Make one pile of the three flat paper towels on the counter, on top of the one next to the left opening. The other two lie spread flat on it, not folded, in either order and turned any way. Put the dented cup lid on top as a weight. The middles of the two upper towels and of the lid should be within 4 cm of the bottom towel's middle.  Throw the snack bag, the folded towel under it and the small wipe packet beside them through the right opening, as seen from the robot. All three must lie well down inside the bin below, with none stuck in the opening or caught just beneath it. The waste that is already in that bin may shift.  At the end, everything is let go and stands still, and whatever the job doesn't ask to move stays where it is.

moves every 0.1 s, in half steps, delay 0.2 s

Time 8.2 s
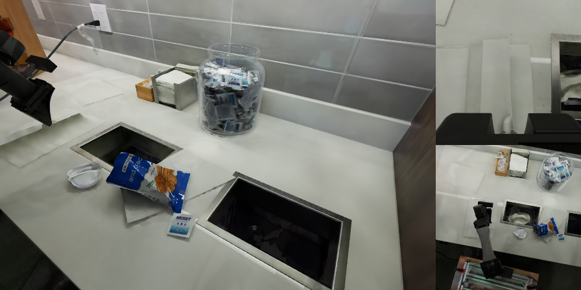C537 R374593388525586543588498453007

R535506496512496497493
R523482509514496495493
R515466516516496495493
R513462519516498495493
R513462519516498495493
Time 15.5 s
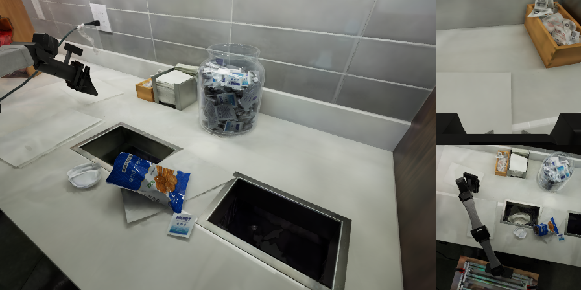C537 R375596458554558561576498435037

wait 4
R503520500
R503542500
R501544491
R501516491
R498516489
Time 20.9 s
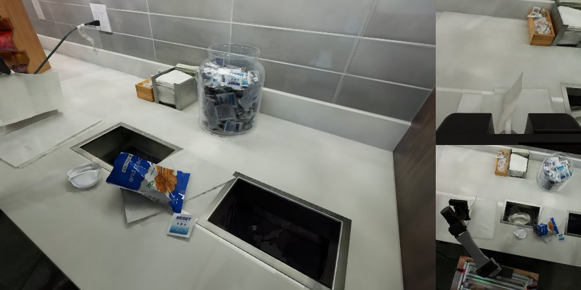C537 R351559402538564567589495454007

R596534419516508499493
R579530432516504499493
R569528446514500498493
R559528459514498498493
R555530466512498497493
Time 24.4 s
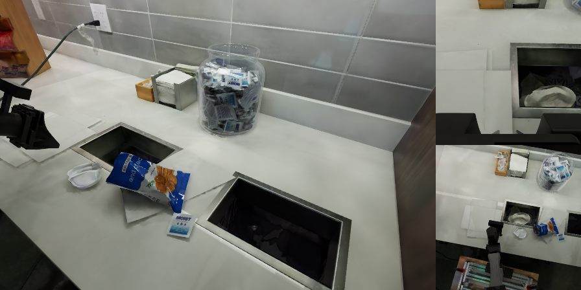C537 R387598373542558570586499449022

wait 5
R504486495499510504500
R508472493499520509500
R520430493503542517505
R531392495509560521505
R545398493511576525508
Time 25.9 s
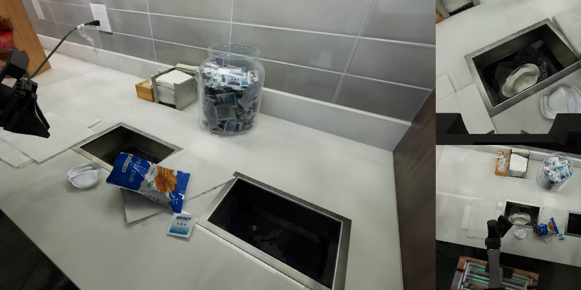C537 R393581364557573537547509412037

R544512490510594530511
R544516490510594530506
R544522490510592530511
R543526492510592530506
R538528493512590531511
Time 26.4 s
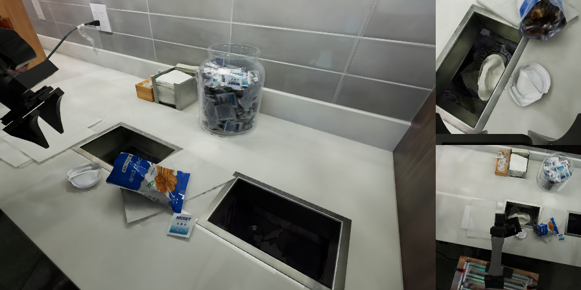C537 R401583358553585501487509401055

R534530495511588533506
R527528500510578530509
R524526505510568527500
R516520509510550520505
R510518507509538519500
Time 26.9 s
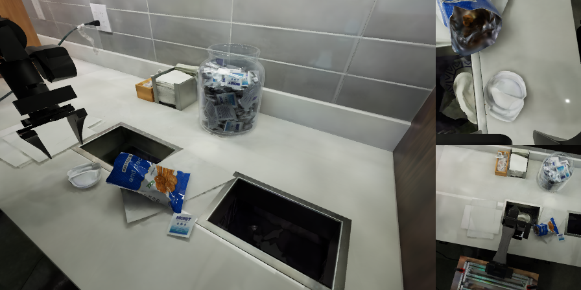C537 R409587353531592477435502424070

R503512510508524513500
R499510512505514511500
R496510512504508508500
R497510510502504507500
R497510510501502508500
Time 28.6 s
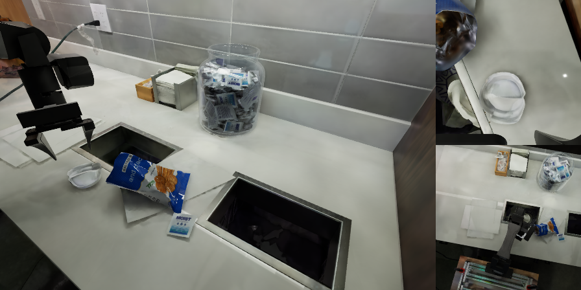C537 R413590353518595476420500440072

R485556484494488505500
R485554487495492504500
R485550489495492504500
R485548489495494504500
R485536489495494504500
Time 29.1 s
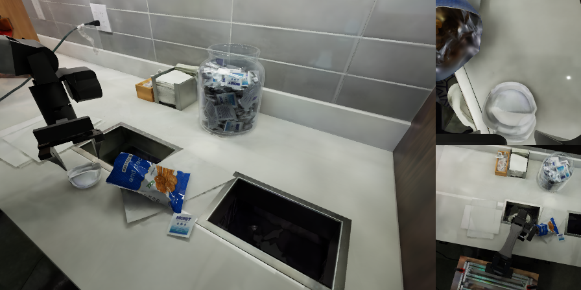C537 R415598352519596477422500438072

R484526488494494505500
R485518489495494504500
R487518491495494504500
R487518491495494504500
R487516491495494504500
R489512492496496502500
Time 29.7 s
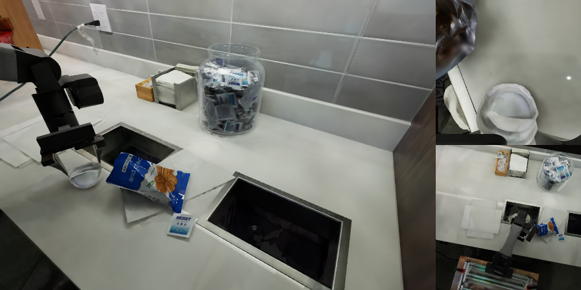C537 R415601352519596477422500437072

R495506496
hold
hold
R500500500498500499495
R500500500498500499495
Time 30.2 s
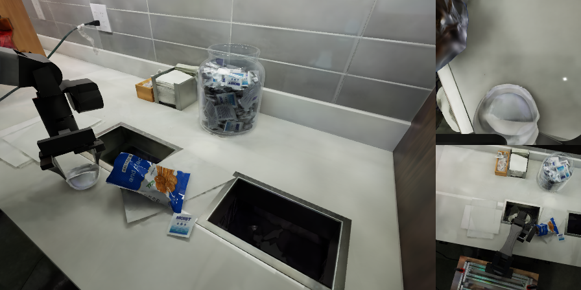C537 R413603351517595476423497436072

R500500500498500499490
R500500500498500499490
R501498498498500499495
R500498500498500499490
R500500500500500500495
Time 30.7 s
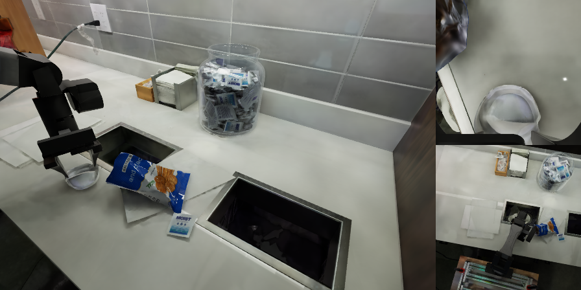C537 R413603351517595475423498436060

R500500500500500500490
R500500500500500500495
R500500500500500500495
R500500500500500500495
R500500500500500500505
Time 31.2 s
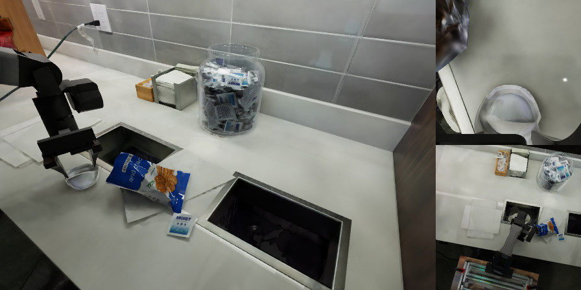C537 R413603351518595475423498436058

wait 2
R499478502
R495456504
R479422529502492497500
R466396557508484493500
R432418589511464491500
R409452607513448492500
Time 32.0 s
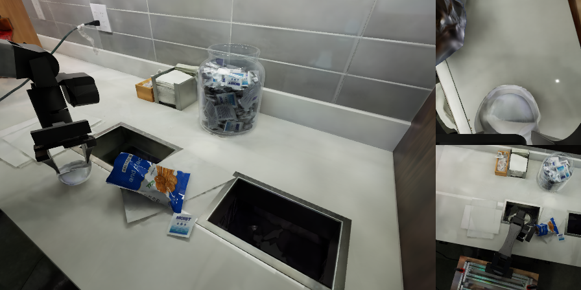C537 R408594352516595472427492432058

R388478609510438497500
R385484610508438499500
R385490610506436499500
R383496610503436500500
R391498601502436501500
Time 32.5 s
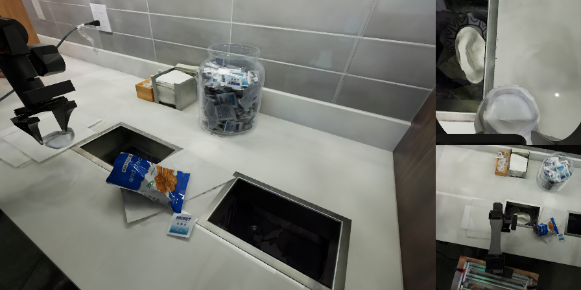C537 R384590373528595486462497407058

R402500594503438502500
R425506572503454502500
R440510558502466501500
R457526545504482501500
R465538544504490501500
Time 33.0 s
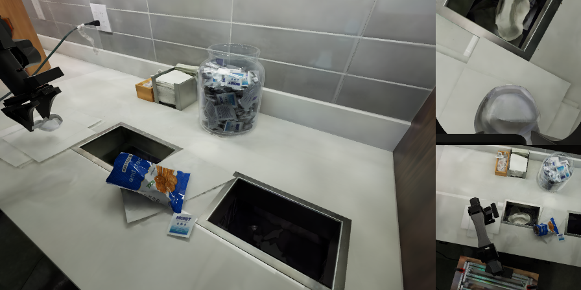C537 R364593389530595495499495400058

R476540530
R481544519
R490530510
R496520502
R497512500
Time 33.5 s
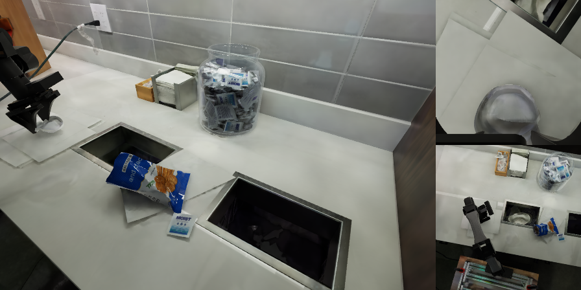C537 R359599395531595499505498400058

R499510502
R499508502
R499508502
R500508500
R500506500
hold
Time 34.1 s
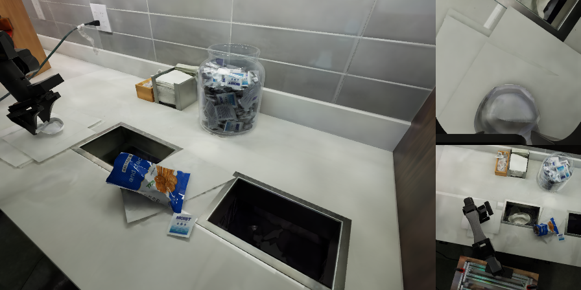C537 R359600395531595499504498400058

hold
hold
R499500502502500501516
R500500500502500501516
R498500499500500500509
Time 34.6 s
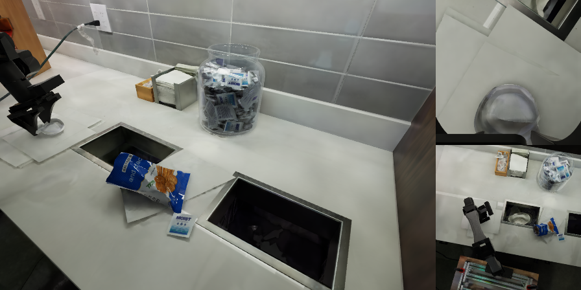C537 R359601395531595499504498400064

hold
hold
R500496500
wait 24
R499478502
R499458502
R508418499508494499500
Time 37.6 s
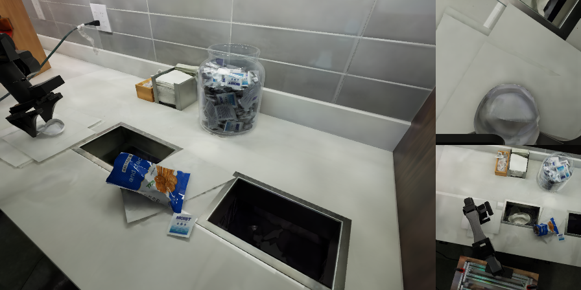C537 R359600395531595499503497400074

R516390495516492499500
R555392466507470490500
R590396444500448483500
R626418419490436473500
R644442404481430469500
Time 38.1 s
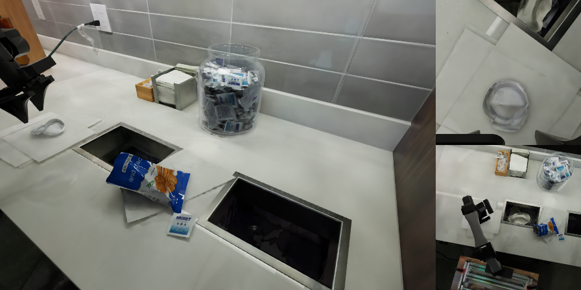C537 R363583393532595506515502401074

R643462392464426471500
R640470389452422475500
R637474390453420476500
R636472389459418475500
R634470387465414477500
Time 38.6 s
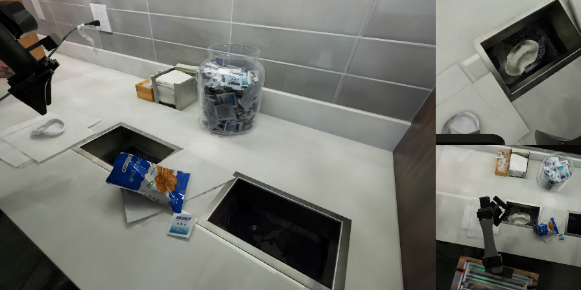C537 R388572377541591510548488413074

R632470386465412477500
R627484387464416481500
R623500392465418484500
R619520398467426488500
R612532404470432493500
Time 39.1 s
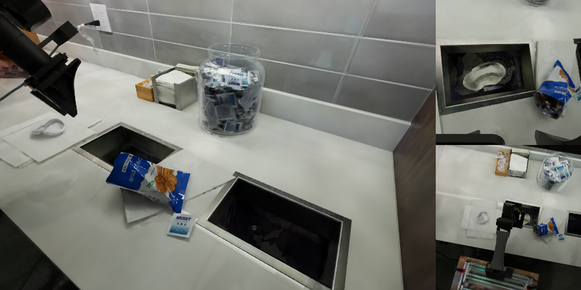C537 R418565357550585517575467443074

R592540421474440496500
R577542435480444497500
R551536458486454499500
R534532470489462502500
R512528487493474502500
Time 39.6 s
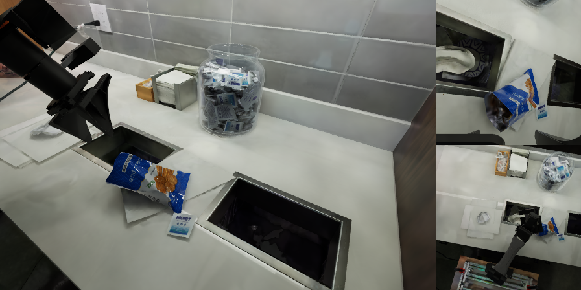C537 R442568339551583521585455473074

R502528494495482504500
R495526496495490506500
R495522494498494506500
R495522494498498506500
R495522494498498506500
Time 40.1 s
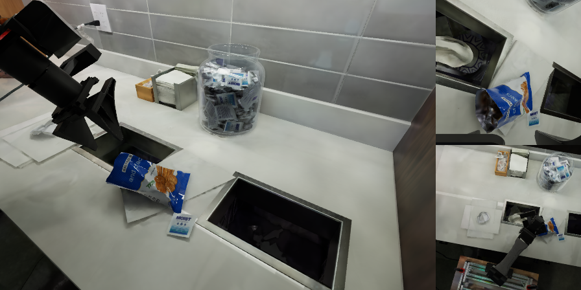C537 R446569337549583525587453485074

R495518494
R496512495
R500506497
hold
hold
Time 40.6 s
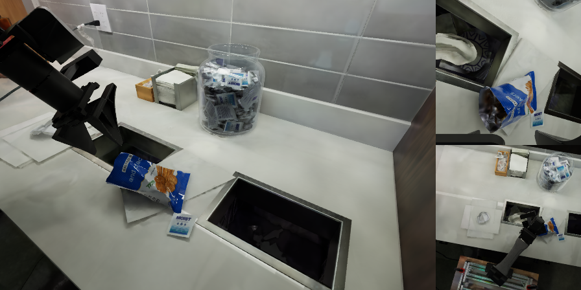C537 R445572336547585525588455487074

hold
R512516501496498499500
R522532504492496497500
R532554504487496498500
R538572503480494500500
R538578503483496503500
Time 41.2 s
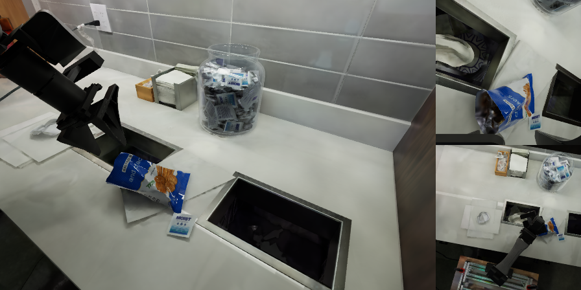C537 R447573338549583527587453488074

R536574502486498502500
R530560500489502502500
R526552499490502503500
R515538496490504503500
R509526494492504501500
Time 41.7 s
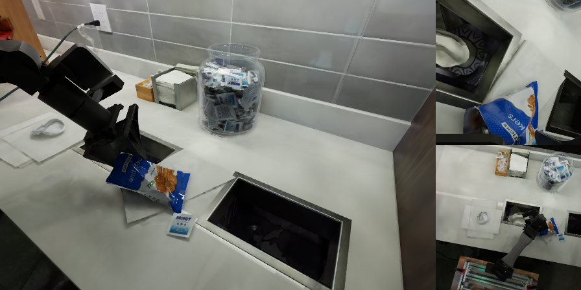C537 R454585340548584525587452493074

R506516492493504502500
R506514492494504501500
R505512494494502501500
R503514492493502502500
R503512492494502501500
R502508494
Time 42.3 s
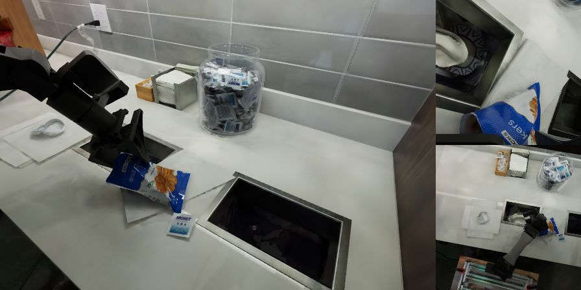C537 R455588340548585523588452493074

R501502496
hold
R500500500500500500495
R500502500500500500495
R500500500500500500490
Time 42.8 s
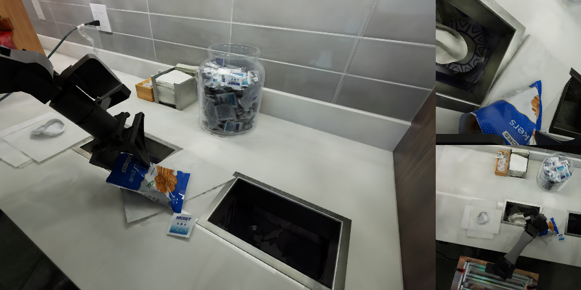C537 R456589340548585521588452493072

R500502500500500500490
R500500500500500500490
R500500500500500500490
R500500500500500500495
R502500501500500500490
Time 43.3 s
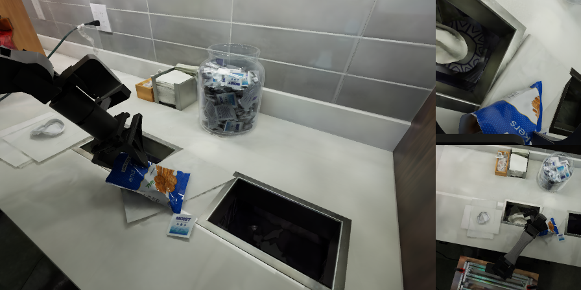C537 R456589339548585521588452494059

R500500500500500500495
R502500501500500500495
R502498501500500500495
R500498500500500500505
hold
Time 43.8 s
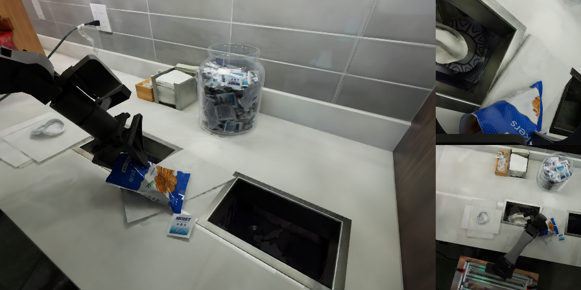C537 R456589339548585521588452494059

hold
R502474501503502500500
R504452501507504498500
R526404499518512493500
R550364497529520487500
R601378490544530480500
R635422485554534480500
R651476479555534488500
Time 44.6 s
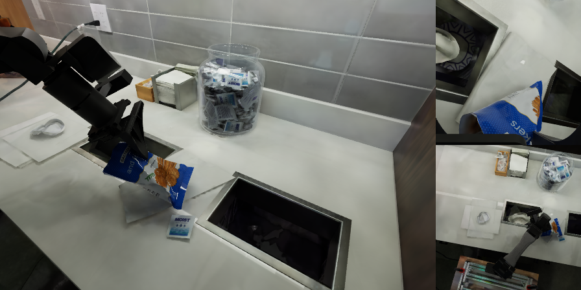C537 R463573336555581523584448481059

R650504478556530494500
R649498485559528491500
R650484488561528488500
R637484489555524486500
R623494488548520488500
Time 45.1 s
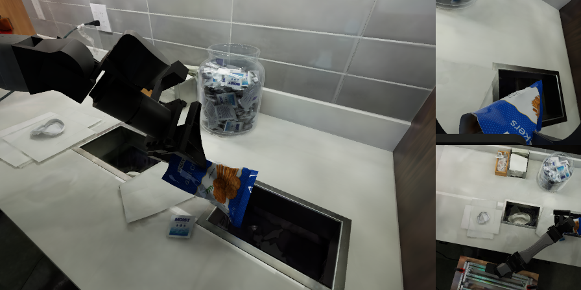C537 R498574326570566528568452445059

R597516486534510495500
R585530485521502498500
R561526490514496498500
R545516496511494498500
R522496506510494497500
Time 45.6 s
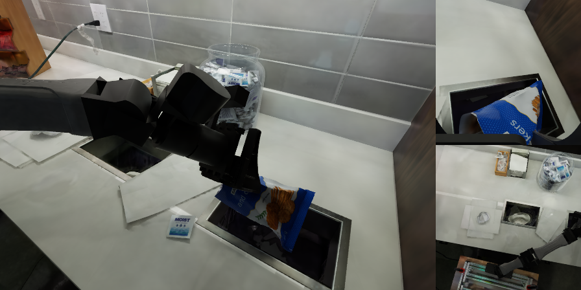C537 R518581319576558530559460430059

R514478515509494494500
R506472519508494493500
R504474518506494495500
R503478517505494496500
R504478515506496495500
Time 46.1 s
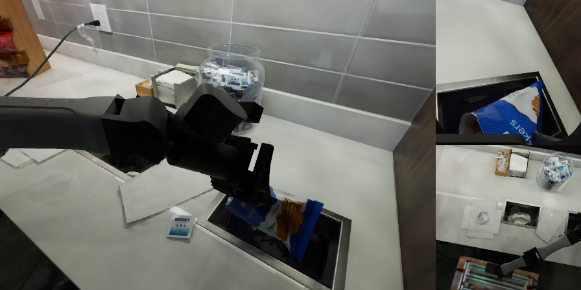C537 R522584317575558531559461429059

R502482514505496496500
R500492510
R500494507
R501496506
R499502504
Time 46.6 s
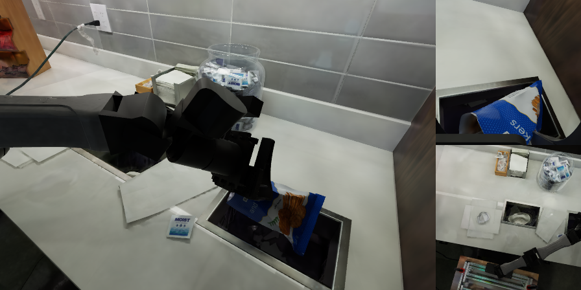C537 R523582319576556534560462430059

hold
R500506500
R498506499
R498506499
R498506499
R498506499
R498506499
R498506499
R498506499
R498506499
R498506499
R498506499
R498506499
hold
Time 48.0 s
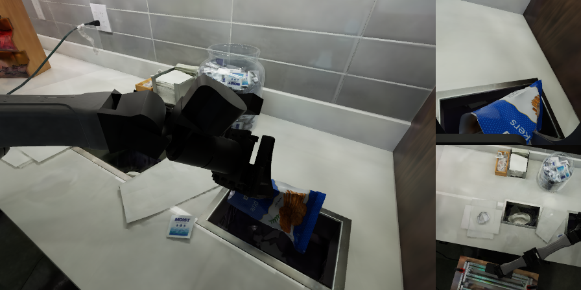C537 R523581319576555534560462429058

hold
R501496498500500500515
R501496498500500500515
R502496501500500500509
R502496501
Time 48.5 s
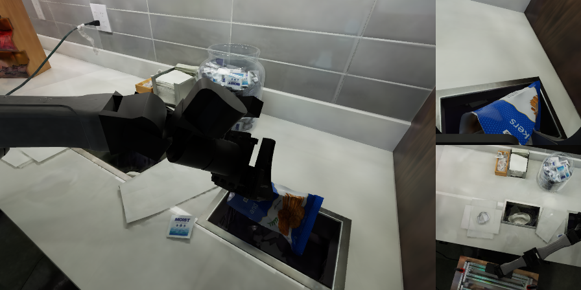C537 R523582319575556534560463429075

R503494500
R504492501
R503492500
R503494500
hold
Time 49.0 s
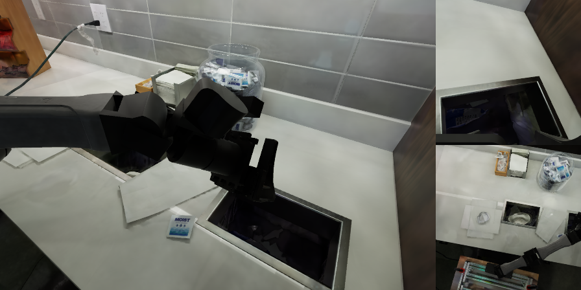C537 R523582319575556534560463429073

hold
hold
hold
hold
hold
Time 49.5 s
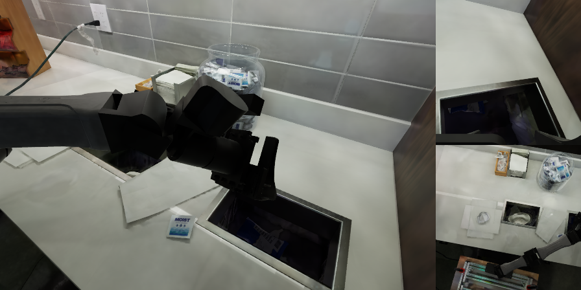C537 R523581319575556534560462429073

hold
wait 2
R484488498504510505500
R468474496506520512500
R435448490514544518500
R412412488520564517500
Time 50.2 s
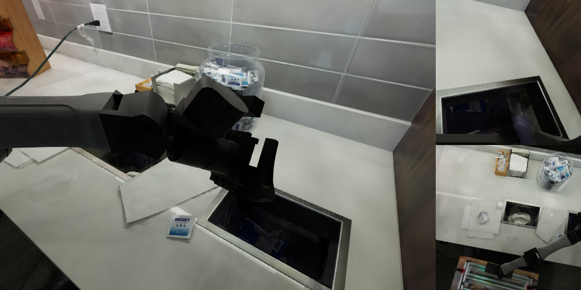C537 R521583319574559534560465428073

R388416490520578530500
R378432490519586541500
R391480487521590540500
R412534485520594534500
R406586483518586540500
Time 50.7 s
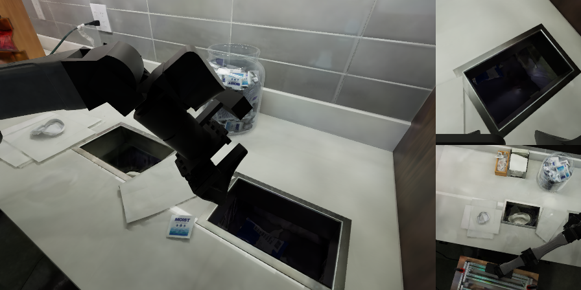C537 R499579317561579512536487408073

R402586485516578539500
R424540492514560522500
R445498497510548507500
R468468499505530496500
R480458497503518492500
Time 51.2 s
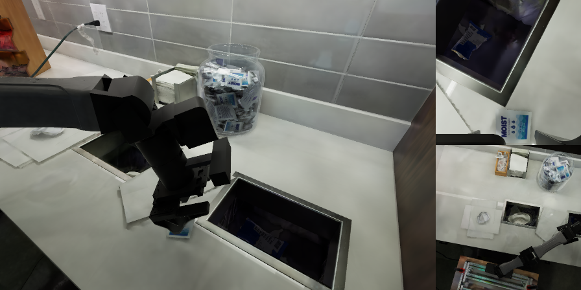C537 R482599315535593495491498400073

R485460497500510493500
R485466497499506494500
R485470497
R487470498
R491470499
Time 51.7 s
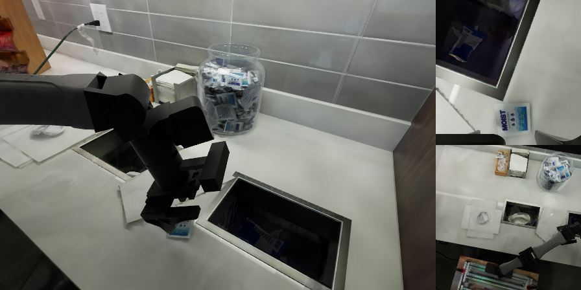C537 R480598315535593493481500402073

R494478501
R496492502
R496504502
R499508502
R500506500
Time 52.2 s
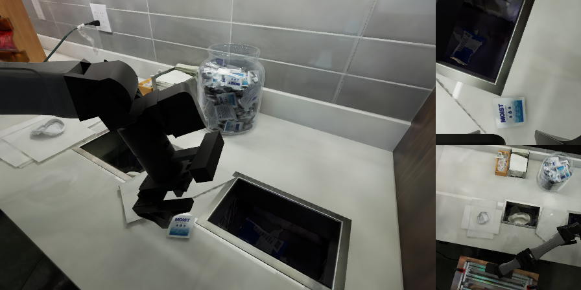C537 R479593315538592492480500402073

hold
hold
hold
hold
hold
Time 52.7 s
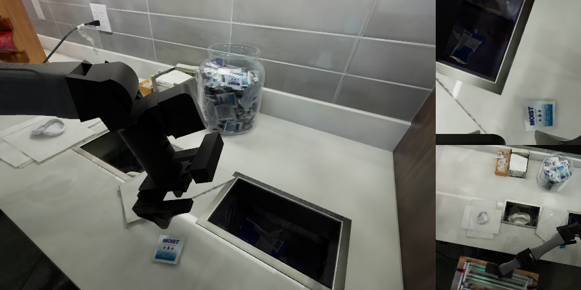C537 R479593315537592492480500402073

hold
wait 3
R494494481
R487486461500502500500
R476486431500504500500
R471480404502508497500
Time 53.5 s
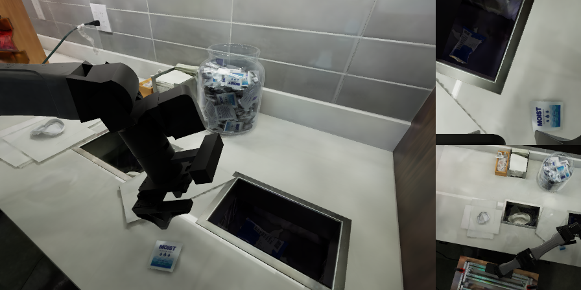C537 R478595315535593492481499402073

R474480410502508494500
R479488430504504495500
R488492469
R493494490504496498500
R497488500504494498500
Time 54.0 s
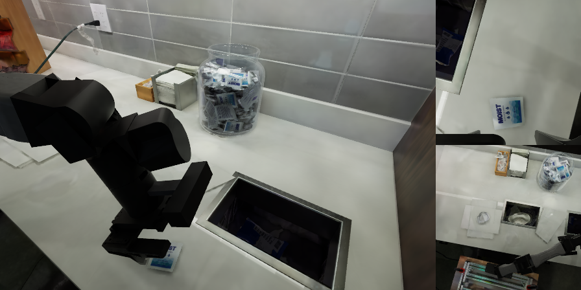C537 R473595299535593488473497404073

R499484502504496495500
R502482501504496495500
R500482500504496495500
R500484503
R500490503
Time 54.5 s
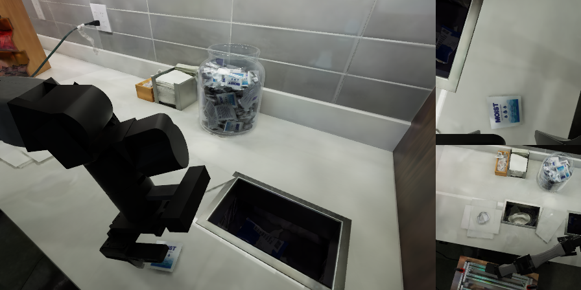C537 R473596299535593489475498403073

hold
hold
R498504499
hold
hold
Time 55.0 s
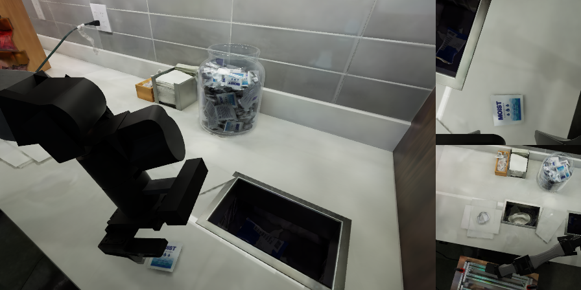C537 R473594299537592491477500403073

hold
R520518493499490502500
R542534486500478500500
R539544487500480500500
R530554490500486503500
R512556497500492507500
R503560500500496510500
R496568499501498513500
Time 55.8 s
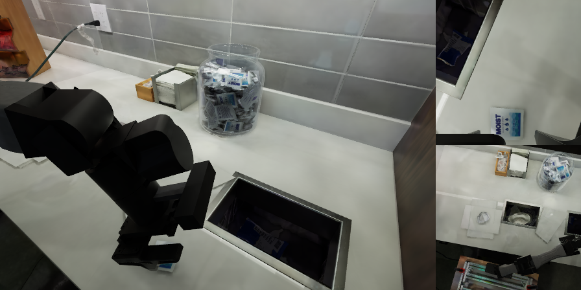C537 R478596298542591494485500401073

R496570499501500513500
R496562499499500512500
R496552499499500512500
R496544499500500510500
R498540499500500510500
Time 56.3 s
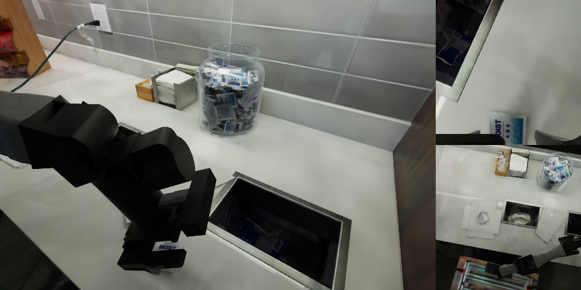C537 R478600298541591495486500401073

R498540499500500510500
R498538499500500510500
R498532499500500507500
R498518499
R498514499
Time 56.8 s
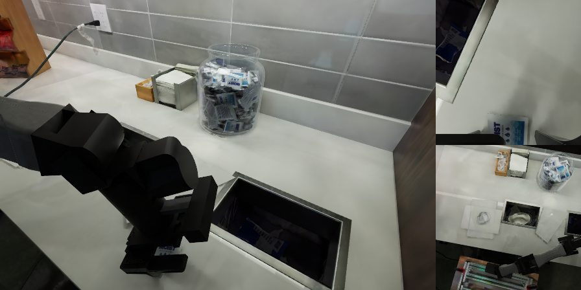C537 R478603298539592495486500401073

R498514499499500504466
R498514499499500504466
R500514500500500503480
R498512499499502504490
R498514499499502504491
